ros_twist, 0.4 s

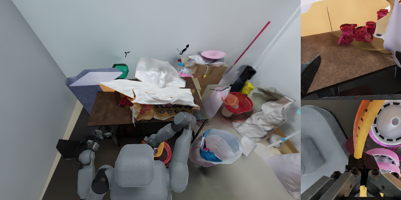R 261 -30 -56, -9 16 -98, 88 -46 -15, 3. L 423 341 212, 95 -22 -24, -23 -97 -2, 100. Camera -77 -66 1216, 63 1 -78, 1 -100 -1

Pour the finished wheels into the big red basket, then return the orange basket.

right_twist: {linear: {x: -0.018, y: 0.090, z: -0.034}, angular: {x: 0.12, y: 0.09, z: -0.23}}
right_gripper: {position: 0.000}
left_twist: {linear: {x: 0.000, y: 0.000, z: 0.000}, angular: {x: 0.00, y: 0.00, z: 0.00}}
left_gripper: {position: 0.100}
